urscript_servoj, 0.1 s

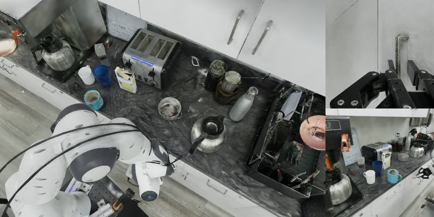R joints -9 37 -15 -140 109 127 -56, 437 -72 -120, 52 51 -68, 75 11 66, 26. Camera 245 -328 1021, 34 29 -89, 65 -76 0
servoj([-0.1637, 0.6373, -0.2561, -2.4469, 1.9106, 2.2110, -0.9808])
rq_move(181)

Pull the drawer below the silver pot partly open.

servoj([-0.1506, 0.6792, -0.2424, -2.4101, 1.9189, 2.2219, -0.9772])
rq_move(216)
